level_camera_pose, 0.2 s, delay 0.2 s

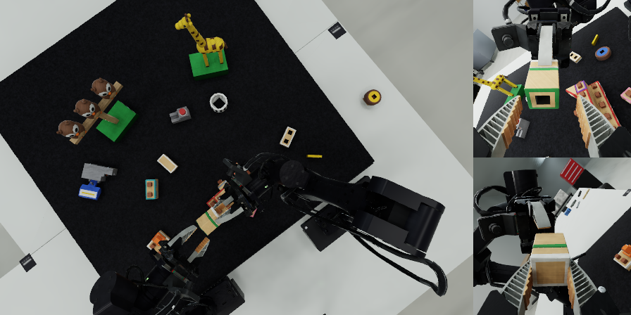R -39 580 -100, -77 -13 -62, -44 81 38, 30. L -89 567 -149, 63 31 71, 47 59 -66, 51. Camera 833, 0 100 6, 100 0 0
R490645225423487438456581538030 L478642213563531571547559434051

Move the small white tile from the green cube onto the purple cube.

R490645225423487438456581538009 L478642215560532573548559435052
